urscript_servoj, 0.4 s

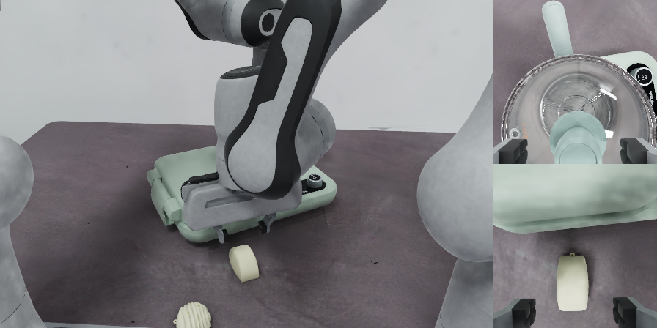R joints 22 9 25 -158 -14 166 81, 244 -5 82, 0 0 -100, 41 -91 0, 61. L joints -21 26 -13 -106 7 131 76, 537 -48 190, 0 0 -100, -93 -36 0, 68. Camera -335 -46 536, 87 6 -48, 6 -100 0
servoj([0.3848, 0.1488, 0.4368, -2.7636, -0.2506, 2.8943, 1.4219]) # right
rq_move(56) # right
servoj([-0.3682, 0.4548, -0.2286, -1.8513, 0.1297, 2.2919, 1.3256]) # left
rq_move(33) # left

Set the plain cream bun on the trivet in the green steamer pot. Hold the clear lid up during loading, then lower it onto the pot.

servoj([0.4981, 0.2809, 0.2786, -2.7200, -0.4884, 2.9774, 1.6089]) # right
rq_move(51) # right
servoj([-0.3699, 0.4480, -0.2291, -1.8623, 0.1287, 2.2961, 1.3232]) # left
rq_move(84) # left
